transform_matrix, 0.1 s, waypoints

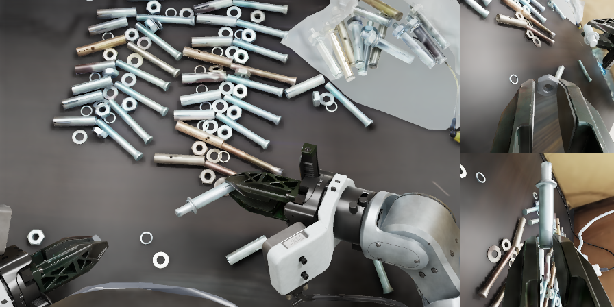R 270 -9 89, 24 91 -35, 52 18 83, 10. L 201 124 78, 59 -72 -37, -31 -62 72, 15. Camera 85 -19 759, 31 3 -95, 9 -100 0
right matrix: -0.817 0.525 0.240 0.270 0.382 0.181 0.906 -0.009 0.432 0.832 -0.348 0.089; gripper: 0.010
left matrix: 0.746 -0.308 0.591 0.201 0.310 -0.625 -0.717 0.124 0.590 0.718 -0.371 0.078; gripper: 0.015

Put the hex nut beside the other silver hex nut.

right matrix: -0.820 0.524 0.232 0.269 0.375 0.184 0.909 -0.010 0.434 0.832 -0.347 0.090; gripper: 0.000
left matrix: 0.692 -0.395 0.605 0.195 0.105 -0.773 -0.625 0.165 0.714 0.496 -0.494 0.061; gripper: 0.000
